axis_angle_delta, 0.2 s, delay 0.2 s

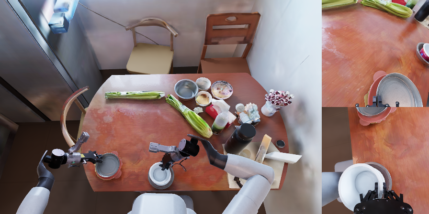R 319 -14 130, -5 52 -85, 97 -19 -17, 11. L 395 345 70, 22 -65 -73, -74 -60 30, 5. Camera 53 -20 1241, 49 -1 -87, -5 -100 -2

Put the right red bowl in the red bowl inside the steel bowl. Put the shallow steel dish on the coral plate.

right position: 0.1 -0.7 -1.8; rotation: -0.79 -0.40 0.46 0.1; gripper: 0.0
left position: 0.3 0.6 -1.4; rotation: 0.44 -0.57 0.70 0.1; gripper: 0.0
